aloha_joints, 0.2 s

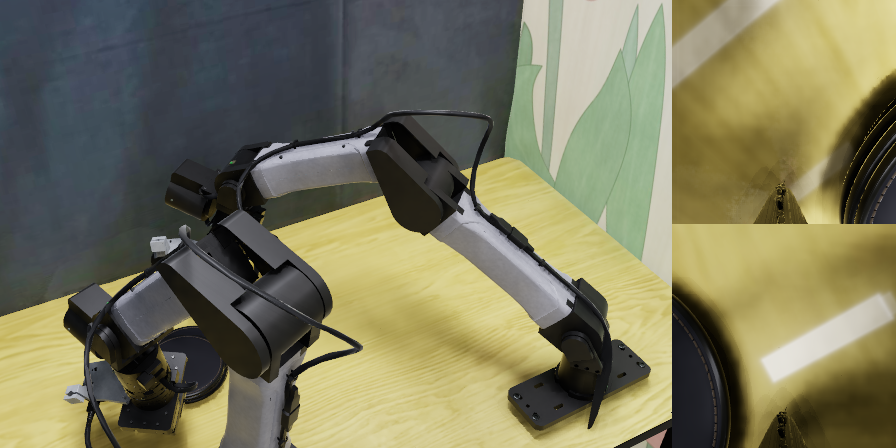R joints 40 145 121 -52 -20 -15, 374 165 17, -5 41 -91, 84 -48 -26, 0. L joints 22 80 33 -34 13 -35, 222 276 17, 22 -16 -96, 79 -55 28, 0. Camera -488 415 905, 68 -37 -63, -48 -88 0
[0.387, 1.403, 0.579, -0.585, 0.229, -0.609, 0.00, 0.705, 2.522, 2.111, -0.911, -0.358, -0.263, 0.00]

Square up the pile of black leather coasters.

[0.371, 1.429, 0.575, -0.559, 0.228, -0.624, 0.00, 0.714, 2.520, 2.086, -0.885, -0.354, -0.255, 0.00]
